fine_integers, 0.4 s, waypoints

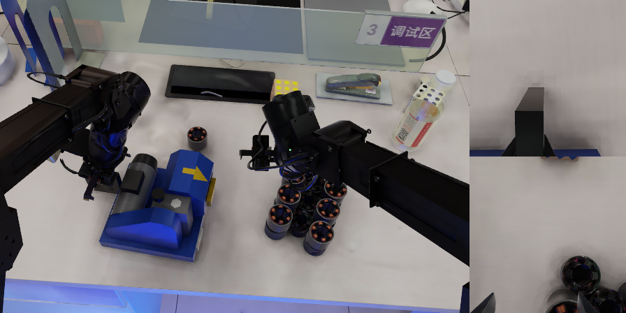R 437 -130 106, 58 0 -81, -2 -100 -1, 55. L 420 209 59, 6 30 -95, 98 -19 0, 14. Camera 3 -2 715, 58 -5 -82, -3 -100 4
43707,-12983,10596,-29882,360,-9580,5536,42039,20946,5892,-22578,-18544,-3597,1413

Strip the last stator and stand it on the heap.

49638,-6107,9434,-26764,-7457,-9356,5622,41622,20003,5608,-22897,-18606,-3001,0
